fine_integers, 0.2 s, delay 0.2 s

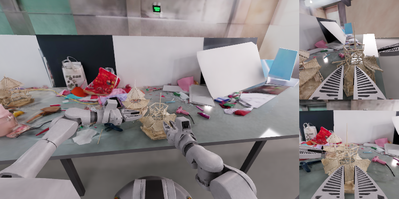R 285 -75 159, 94 21 -26, 22 -98 0, 29. L 367 93 160, 46 -85 -26, -89 -45 -10, 29. Base. Camera -245 26 583, 89 0 -46, 0 -100 0
28479,-7510,15872,-23818,-2611,-18216,2853,36678,9344,15996,17625,-11767,14412,2910,0,0,0

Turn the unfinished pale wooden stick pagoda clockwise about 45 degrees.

done
